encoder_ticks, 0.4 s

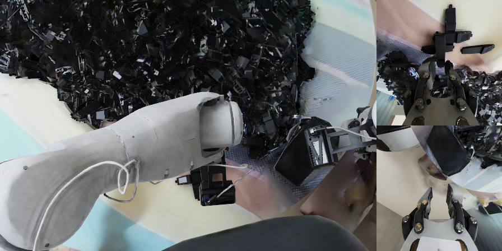R joints 92 -24 -91 -128 -6 -42 64, 277 -346 184, 0 0 -100, 99 -11 0, 35. L joints -18 -101 38 -75 105 -47 28, 359 -73 51, 1 0 -100, 17 99 0, 18. Camera 188 7 968, 25 -7 -97, -26 -97 0
3093,1778,1015,588,1981,1570,2780,35,1839,896,2477,1192,3237,1512,2368,18

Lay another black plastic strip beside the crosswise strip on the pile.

3093,1778,1015,588,1981,1570,2780,36,1835,883,2485,1204,3175,1502,2340,0
